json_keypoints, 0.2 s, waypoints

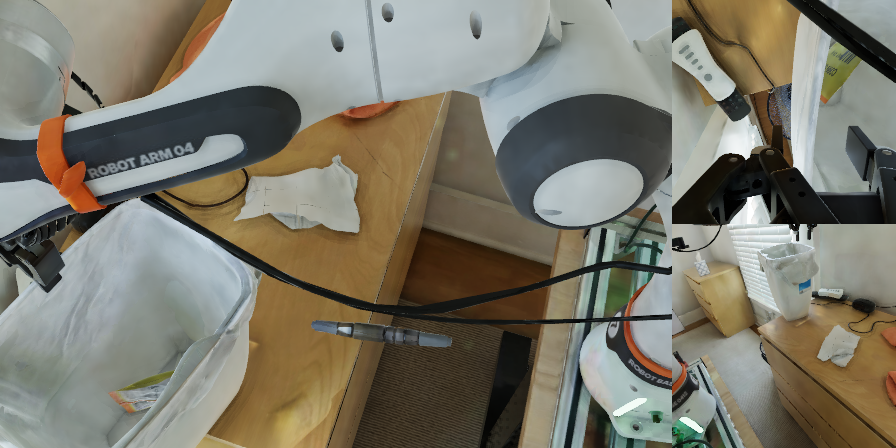R 666 214 324, -7 2 -100, -96 28 8, 50. Camera 275 439 991, 15 -47 -87, -95 -31 0
{"arm": {"points": [675.1, 211.8, 443.6, 699.8, 204.1, 321.3, 632.5, 223.5, 326.7]}}

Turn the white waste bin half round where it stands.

{"arm": {"points": [672.3, 211.7, 421.8, 698.2, 204.0, 299.8, 631.4, 223.5, 304.4]}}
